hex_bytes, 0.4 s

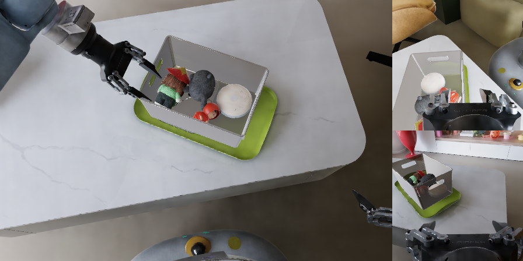R 366 774 148, -37 59 72, 89 1 45, 104. L -94 755 346, 67 71 -23, -38 6 -92, 55. Camera 1016, 0 95 31, 100 0 0

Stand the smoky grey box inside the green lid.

done
